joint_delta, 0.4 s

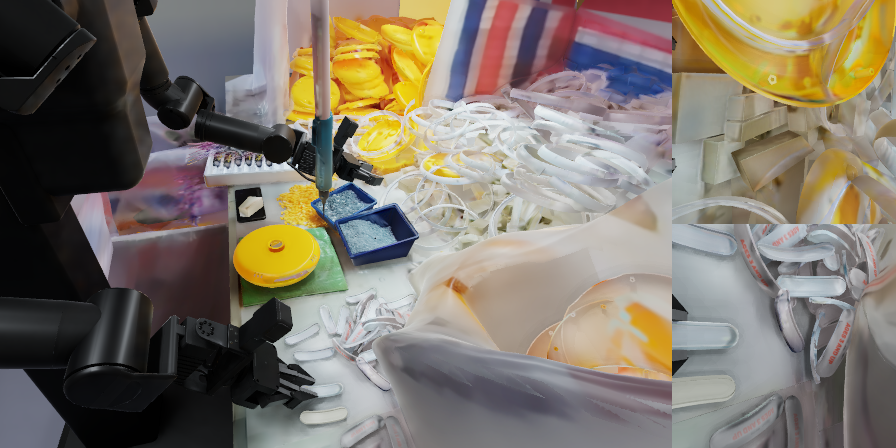R joints 49 -23 -9 -117 -28 21 -5, 254 -358 22, 72 -3 -69, -4 -100 0, 19. L joints -8 17 -21 -74 27 9 20, 565 252 42, 89 8 -44, 9 -100 0, 68. Camera 226 -718 613, 18 79 -59, 97 -23 -1

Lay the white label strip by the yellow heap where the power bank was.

R500500500500500500500490 L497500499504500499500501
